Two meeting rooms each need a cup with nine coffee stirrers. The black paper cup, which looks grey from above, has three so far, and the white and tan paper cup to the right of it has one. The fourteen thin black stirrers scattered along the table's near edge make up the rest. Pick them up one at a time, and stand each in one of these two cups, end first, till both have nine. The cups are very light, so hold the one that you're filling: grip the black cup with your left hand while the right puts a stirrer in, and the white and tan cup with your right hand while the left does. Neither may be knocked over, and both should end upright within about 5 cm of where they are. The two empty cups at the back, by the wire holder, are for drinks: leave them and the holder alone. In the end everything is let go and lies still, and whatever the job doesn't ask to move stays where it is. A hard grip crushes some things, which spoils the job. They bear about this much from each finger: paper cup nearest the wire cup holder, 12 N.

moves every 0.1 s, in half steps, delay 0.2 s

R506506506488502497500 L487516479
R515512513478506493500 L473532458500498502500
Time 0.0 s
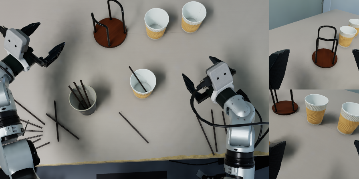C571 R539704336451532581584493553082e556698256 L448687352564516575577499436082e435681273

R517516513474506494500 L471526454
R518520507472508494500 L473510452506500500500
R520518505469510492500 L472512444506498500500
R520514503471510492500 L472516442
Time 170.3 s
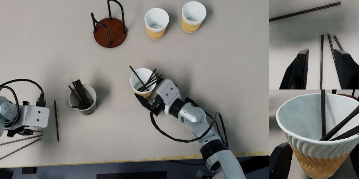C571 R504725330425525561563500578062e552697261 L431725300521598498493499400032e418665257

L488506495
L490504497
L490504497
L490504497
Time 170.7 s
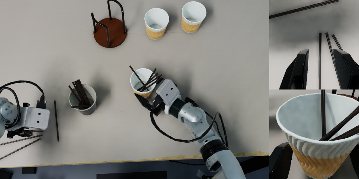C571 R504725330425525561563500578062e552697261 L430726299519598497492498400032e418666257

L490504497
L492502499
L494502498
L496500498
hold
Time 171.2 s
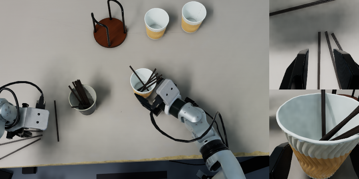C571 R504725330425525561563500578062e552697261 L429727299519598497494498400032e418666257

hold
hold
hold
L500512502500500500482
L500524502500500500482
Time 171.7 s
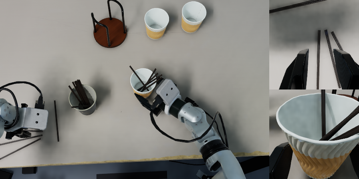C571 R504725330425525561563500578062e552697261 L429727299518598497494498400032e418666257

L500528504500500500489
L500520502
L502516502
L502516500
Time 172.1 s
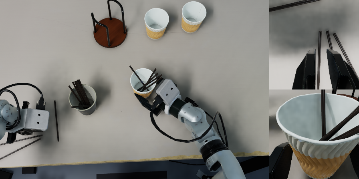C571 R504725330425525561563500578062e552697261 L429730299518598497495498400014e418667257

L504518500
L502518500
L502518502
L502514502
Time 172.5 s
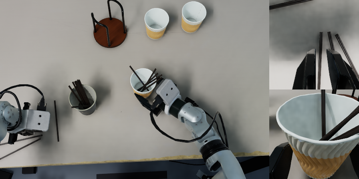C571 R504725330425525561563500578062e552697261 L429733299518598497495498400014e418669258

L502508500
hold
hold
hold
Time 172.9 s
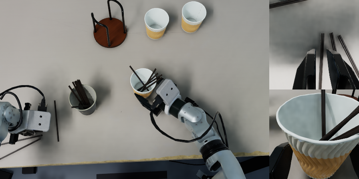C571 R504725330425525561563500578062e552697261 L429734299518598497495498400014e419670258

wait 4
L502502500500500498487
L502502500500500498487
L502502496
L500502496
L500502496
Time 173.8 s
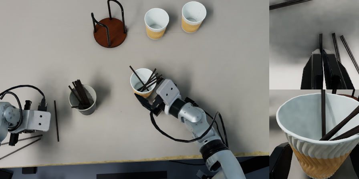C571 R504725330425525561563500578062e552697261 L429734300519598498494499400003e419670258

L500502496
L500502496
L500502496
L500466496
L500432496
L502438504
L507464512
L505486510
